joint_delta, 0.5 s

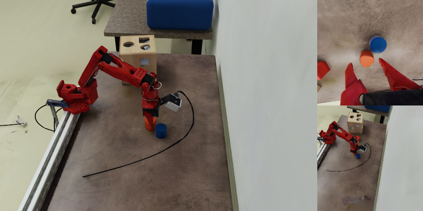R joints 15 31 -12 68 107, 241 -59 49, 4 -3 -100, 0 -100 2, 57. Camera 341 -739 728, -8 74 -67, 99 11 -1

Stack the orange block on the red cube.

R492524532451503501
